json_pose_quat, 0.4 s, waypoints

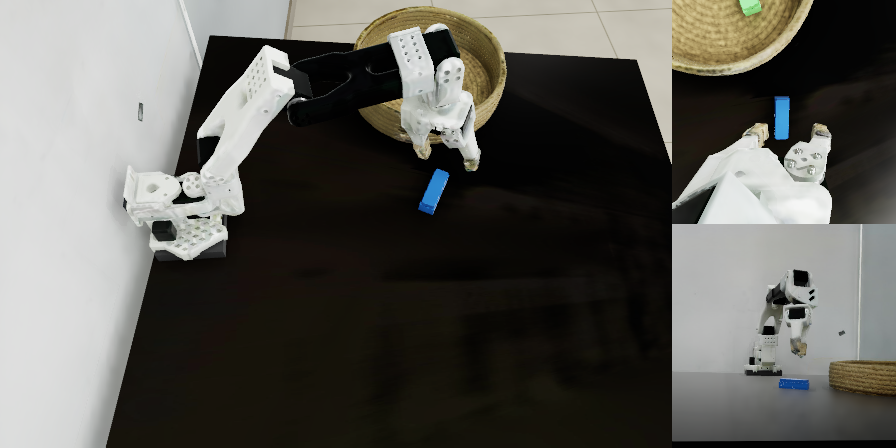R 280 26 71, 12 1 -99, 88 -47 10, 42. Camera 134 -310 553, 3 47 -88, 100 -7 0
{"arm": {"position": [0.280, 0.026, 0.071], "rotation": [0.025, 0.854, 0.516, 0.055], "gripper": 0.042}}

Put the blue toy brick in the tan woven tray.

{"arm": {"position": [0.279, 0.018, 0.051], "rotation": [0.014, 0.860, 0.509, 0.031]}}
